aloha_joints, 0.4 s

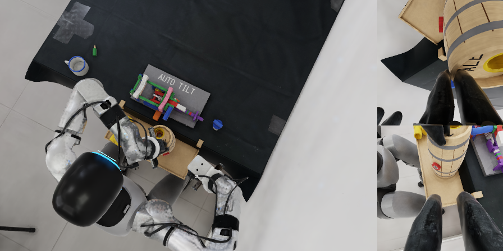R joints -46 -118 66 -30 58 -8 47, 176 -156 151, 12 68 -72, 99 -17 0, 17. L joints -95 32 -87 -33 41 -12 -67, 185 -46 121, 32 -29 -90, 66 75 -1, 6. Camera 101 -177 1220, 16 9 -98, 49 -87 0
[-1.656, 0.562, -1.514, -0.583, 0.716, -0.218, -1.175, 0.08, -0.798, -2.059, 1.158, -0.523, 1.020, -0.136, 0.815, 0.22]

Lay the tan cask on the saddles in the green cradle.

[-1.739, 0.597, -1.443, -0.600, 0.580, -0.254, -1.200, 0.00, -0.798, -2.059, 1.158, -0.523, 1.020, -0.136, 0.815, 0.22]
